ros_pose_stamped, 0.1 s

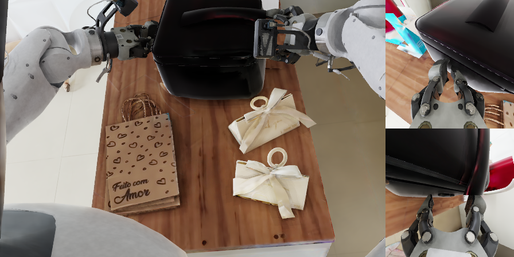R 631 -190 91, 49 73 -47, 74 -5 67, 76. L 641 41 89, 51 -78 -36, -84 -55 -1, 2. Camera -7 -202 703, 54 20 -82, 11 -98 -16
right_pose: {position: {x: 0.6310, y: -0.1901, z: 0.0908}, orientation: {x: -0.514, y: -0.687, z: -0.513, w: 0.029}}
right_gripper: {position: 0.0763}
left_pose: {position: {x: 0.6408, y: 0.0410, z: 0.0890}, orientation: {x: 0.722, y: -0.395, z: 0.501, w: 0.266}}
left_gripper: {position: 0.0024}

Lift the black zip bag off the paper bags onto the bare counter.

right_pose: {position: {x: 0.6214, y: -0.1618, z: 0.0934}, orientation: {x: -0.495, y: -0.693, z: -0.521, w: 0.055}}
right_gripper: {position: 0.0750}
left_pose: {position: {x: 0.6286, y: 0.0145, z: 0.0926}, orientation: {x: 0.710, y: -0.409, z: 0.497, w: 0.287}}
left_gripper: {position: 0.0049}
